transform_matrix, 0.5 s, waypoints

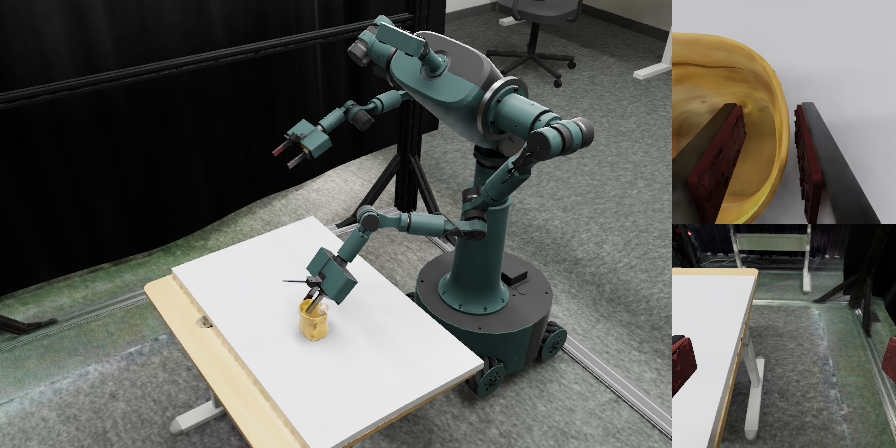R 313 -416 187, 92 0 -40, 1 -100 1, 86. L 557 113 60, 66 -7 -75, -11 -99 -1, 21. Camera 1266 1301 1268, -46 -68 -56, -83 56 0
right matrix: 0.395 0.006 0.918 0.313 0.008 -1.000 0.003 -0.416 0.918 0.006 -0.395 0.187; gripper: 0.086
left matrix: 0.741 -0.107 0.663 0.557 -0.083 -0.994 -0.067 0.113 0.667 -0.006 -0.745 0.060; gripper: 0.021

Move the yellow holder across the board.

right matrix: 0.394 0.006 0.919 0.313 0.005 -1.000 0.004 -0.415 0.919 0.004 -0.394 0.184
left matrix: 0.735 -0.106 0.670 0.558 -0.083 -0.994 -0.066 0.114 0.673 -0.007 -0.739 0.065; gripper: 0.000
